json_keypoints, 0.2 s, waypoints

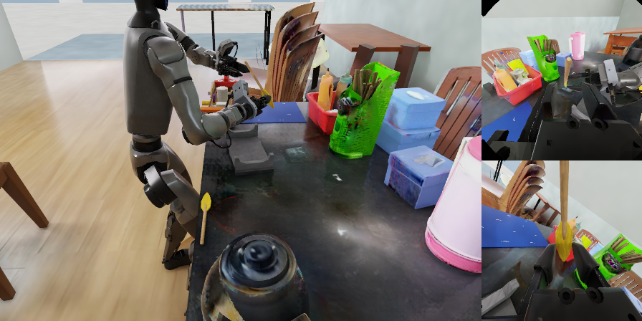R 328 -38 153, 88 48 5, 35 -71 61, 25. L 284 50 224, 46 -88 -12, -89 -45 -10, 37. Camera -124 -886 519, 33 78 -54, 92 -39 0
{"right": {"points": [222.6, -95.5, 146.8, 320.1, -22.5, 138.9, 335.8, -54.3, 166.4]}, "left": {"points": [229.3, 156.0, 238.8, 259.0, 37.7, 221.2, 309.3, 63.1, 226.6]}}

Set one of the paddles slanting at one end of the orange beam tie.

{"right": {"points": [222.6, -95.7, 146.7, 324.5, -31.4, 146.4, 331.5, -45.6, 158.7]}, "left": {"points": [238.3, 142.4, 234.2, 268.7, 24.2, 217.3, 318.0, 49.3, 222.2]}}
